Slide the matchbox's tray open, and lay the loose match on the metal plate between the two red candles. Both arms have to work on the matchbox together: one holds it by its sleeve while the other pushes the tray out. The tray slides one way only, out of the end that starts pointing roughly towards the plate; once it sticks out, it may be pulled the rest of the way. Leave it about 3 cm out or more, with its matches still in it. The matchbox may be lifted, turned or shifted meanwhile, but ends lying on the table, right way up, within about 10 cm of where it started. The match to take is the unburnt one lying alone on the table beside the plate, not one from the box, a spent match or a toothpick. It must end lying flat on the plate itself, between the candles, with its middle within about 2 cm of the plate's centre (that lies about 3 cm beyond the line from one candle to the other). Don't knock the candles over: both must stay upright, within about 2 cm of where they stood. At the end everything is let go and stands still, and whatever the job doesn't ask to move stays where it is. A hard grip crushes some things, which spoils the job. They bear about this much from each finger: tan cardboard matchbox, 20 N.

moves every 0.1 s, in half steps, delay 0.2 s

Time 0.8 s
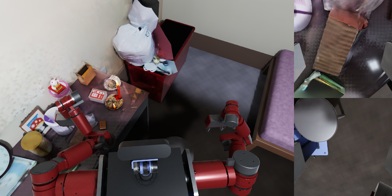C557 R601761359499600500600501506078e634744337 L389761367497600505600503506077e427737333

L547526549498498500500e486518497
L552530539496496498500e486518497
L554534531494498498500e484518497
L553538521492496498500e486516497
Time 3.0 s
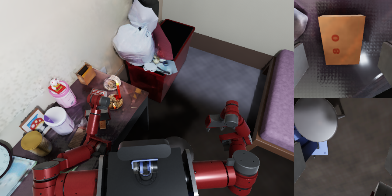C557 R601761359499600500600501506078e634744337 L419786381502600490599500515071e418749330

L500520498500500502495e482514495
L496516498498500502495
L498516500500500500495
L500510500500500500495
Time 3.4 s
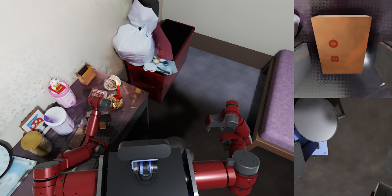C557 R601761359499600500600501506078e634744337 L420790381501599490599500515064e416751329

L500502500500500500495
L500500500500500500495
L500500500500500500495
L500500500500500500495
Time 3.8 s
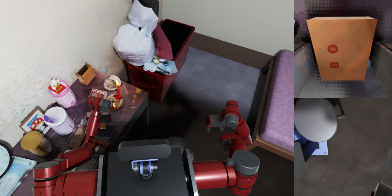C557 R601761359499600500600501506078e634744337 L419792381501599490599500515057e416752328

L500500500500500500495
L500500500500500500495
L500500500500500500495
L500500500500500500495
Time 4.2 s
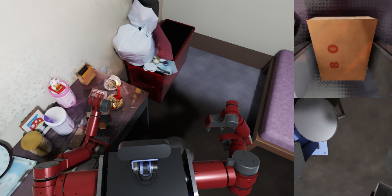C557 R601761359499600500600501506078e634744337 L419792381501599490599500515049e416752328

L500500500500500500495
L500500500500500500495
L500500500500500500495
hold
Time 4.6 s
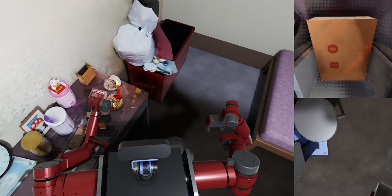C557 R601761359499600500600501506078e634744337 L419792381501599490599500515043e416752328

hold
L500500500500500500508
L500496500
L500494500
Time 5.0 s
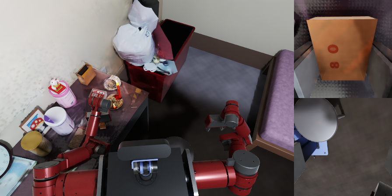C557 R601761359499600500600501506078e634744337 L419792381501599490599500515042e416751328

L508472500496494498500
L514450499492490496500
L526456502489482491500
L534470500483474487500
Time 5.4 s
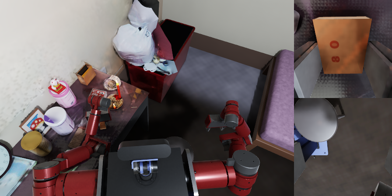C557 R601761359499600500600501506078e634744337 L420788381503599487598500518042e417749330

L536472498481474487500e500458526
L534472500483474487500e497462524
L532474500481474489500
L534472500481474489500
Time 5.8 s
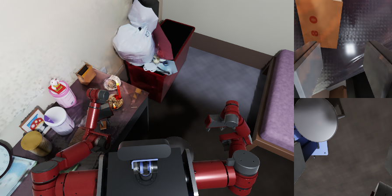C557 R601761359499600500600501506078e634744337 L427781380515596476593495537041e419740335

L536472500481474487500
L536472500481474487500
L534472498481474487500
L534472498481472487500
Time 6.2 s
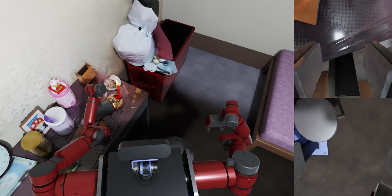C557 R601761359499600500600501506078e634744337 L435776380530589466583494556041e419732339

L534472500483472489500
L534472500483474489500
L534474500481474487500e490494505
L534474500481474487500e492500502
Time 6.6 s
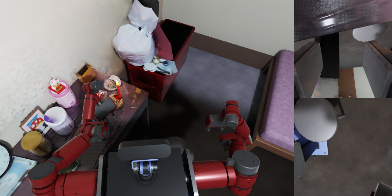C557 R601761359499600500600501506078e634744337 L442770379545581462568496573041e419727341

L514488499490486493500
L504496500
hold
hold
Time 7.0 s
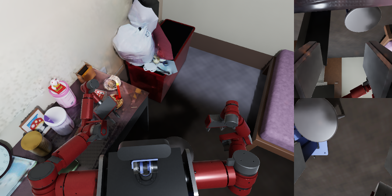C557 R601761359499600500600501506078e634744337 L447766379556573461557500582041e418726341

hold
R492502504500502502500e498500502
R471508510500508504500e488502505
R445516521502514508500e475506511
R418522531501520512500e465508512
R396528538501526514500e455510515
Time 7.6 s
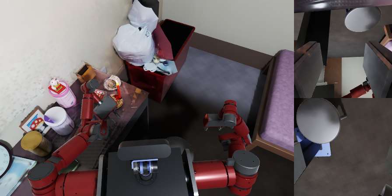C557 R597762361496600501600504501078e632744337 L448766379556573461557500582041e418726341

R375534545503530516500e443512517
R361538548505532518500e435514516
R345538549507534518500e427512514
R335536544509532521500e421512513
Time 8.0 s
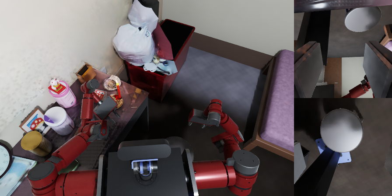C557 R572768370484599506596517479078e622746340 L447766379556573461557500582041e418726341

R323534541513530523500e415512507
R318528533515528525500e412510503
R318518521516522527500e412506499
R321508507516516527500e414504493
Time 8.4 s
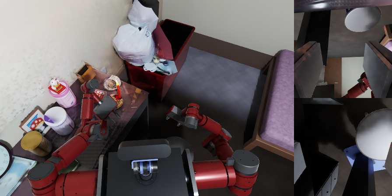C557 R536775381470593520583536458078e605749342 L447766379556573461557500582041e418726341

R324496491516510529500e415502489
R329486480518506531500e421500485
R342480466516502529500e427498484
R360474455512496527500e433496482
